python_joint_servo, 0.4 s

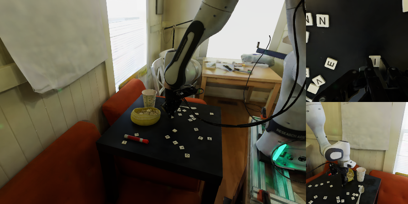R joints 10 22 -15 -139 15 159 10, 475 -64 30, -2 -1 -100, 46 89 -2, 17. Camera 206 666 520, 41 -78 -47, -88 -47 1
arm.servo_j([0.172, 0.392, -0.259, -2.423, 0.266, 2.778, 0.170])
arm.gripper.move(0.017)

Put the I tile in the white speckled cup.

arm.servo_j([0.186, 0.308, -0.320, -2.289, 0.194, 2.578, 0.216])
arm.gripper.move(0.000)
